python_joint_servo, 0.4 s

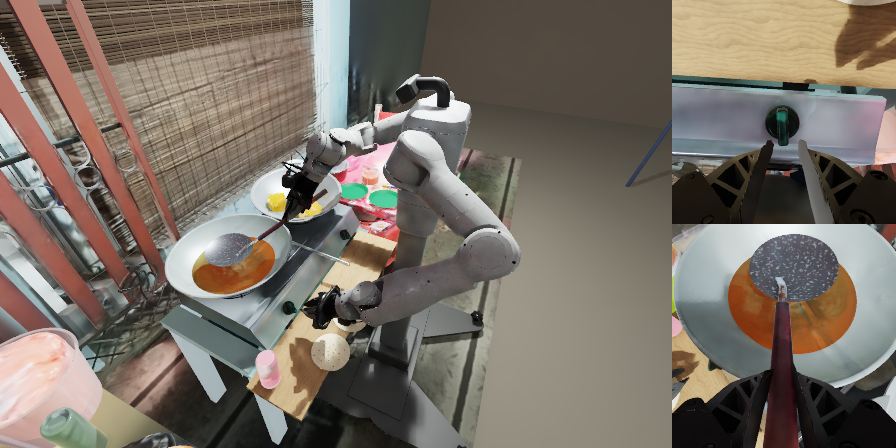R joints 154 98 -166 -93 123 47 -79, 353 266 501, 37 41 -83, 74 -67 -1, 20. L joints 161 -60 -118 -110 138 3 14, 210 418 302, 82 -4 -58, 0 100 -5, 27. Camera -119 907 1103, 33 -71 -62, -91 -42 0
right.servo_j([2.692, 1.703, -2.903, -1.621, 2.143, 0.822, -1.381])
right.gripper.move(0.020)
left.servo_j([2.804, -1.044, -2.053, -1.914, 2.405, 0.055, 0.252])
left.gripper.move(0.027)

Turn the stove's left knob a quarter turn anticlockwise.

right.gripper.move(0.000)
left.servo_j([2.706, -1.007, -1.996, -1.861, 2.412, 0.031, 0.222])
left.gripper.move(0.031)
